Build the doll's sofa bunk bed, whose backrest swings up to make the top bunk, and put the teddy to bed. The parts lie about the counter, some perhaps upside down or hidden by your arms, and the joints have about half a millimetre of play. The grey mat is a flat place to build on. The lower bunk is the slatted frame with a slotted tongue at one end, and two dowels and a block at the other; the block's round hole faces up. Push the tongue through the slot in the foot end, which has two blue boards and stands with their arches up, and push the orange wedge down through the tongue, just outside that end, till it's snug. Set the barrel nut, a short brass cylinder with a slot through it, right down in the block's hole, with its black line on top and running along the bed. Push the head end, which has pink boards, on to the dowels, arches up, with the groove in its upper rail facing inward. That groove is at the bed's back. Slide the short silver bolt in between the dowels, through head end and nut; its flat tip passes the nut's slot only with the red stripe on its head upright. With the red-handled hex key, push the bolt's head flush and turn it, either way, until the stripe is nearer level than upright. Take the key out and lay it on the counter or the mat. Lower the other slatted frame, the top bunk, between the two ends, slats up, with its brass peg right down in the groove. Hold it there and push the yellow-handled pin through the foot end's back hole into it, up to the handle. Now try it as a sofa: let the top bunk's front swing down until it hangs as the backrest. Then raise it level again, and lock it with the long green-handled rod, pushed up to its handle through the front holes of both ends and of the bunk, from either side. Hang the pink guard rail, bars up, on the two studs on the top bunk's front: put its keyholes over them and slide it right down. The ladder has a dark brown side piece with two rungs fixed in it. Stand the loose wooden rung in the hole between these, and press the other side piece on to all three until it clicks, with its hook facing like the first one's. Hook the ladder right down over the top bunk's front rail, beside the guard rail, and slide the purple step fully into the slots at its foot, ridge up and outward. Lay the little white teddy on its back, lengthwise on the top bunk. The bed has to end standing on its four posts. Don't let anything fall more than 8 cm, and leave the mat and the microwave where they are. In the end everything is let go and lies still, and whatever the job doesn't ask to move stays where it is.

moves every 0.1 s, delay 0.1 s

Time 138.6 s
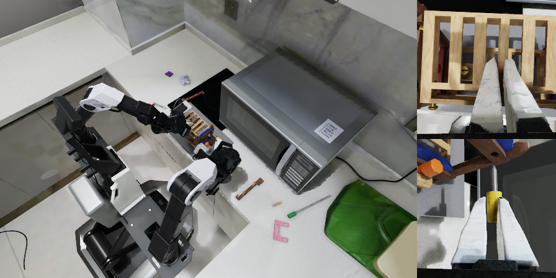C558 R508713380493530595546416530015 L480714401555564553567503426008

R497500504500500501490
R497500504
R498501503
R497501503
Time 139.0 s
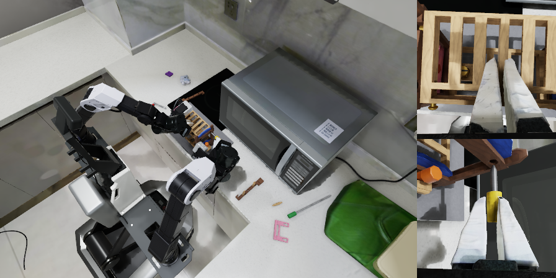C558 R507713382493530595546417530015 L481714401555564553568503426008

R497501504
R496501505
R496501506
R496502505
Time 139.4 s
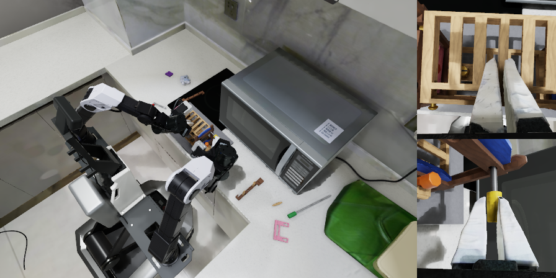C558 R506713383493530595546417530015 L481714401555564553568503426008

R495502505
R495501506
R495501506
R495501506
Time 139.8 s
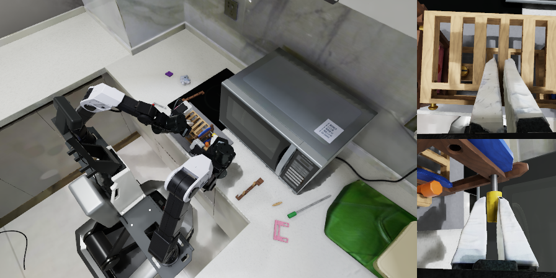C558 R505713385493530595547417530015 L481714401555564553568503426008

R495501506
R494501506
R493502507
R491502508 L500500498
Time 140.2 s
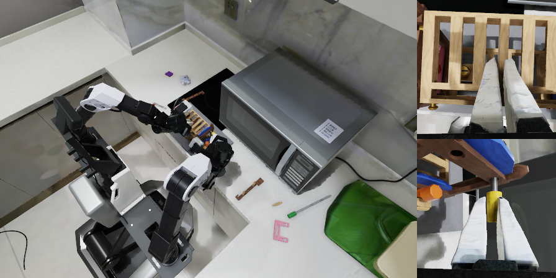C558 R504713386495530595547417529015 L480714402555564554569503427008

R491502508 L500501497
R500500500500500500490 L500500500500500500493
R500500500 L500500500
hold
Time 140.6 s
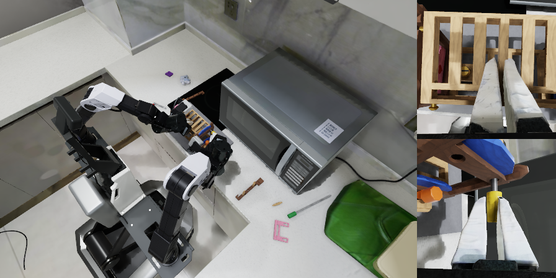C558 R504713387496530595547416529015 L480714402554564555569503428008

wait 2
R500500500500498500490 L501499499
R502500499500497500490 L502498498499501499493
R502500499500496500490 L502498498
R502500500500495500490 L502497498498500498493
R504500500500496500490 L500498501
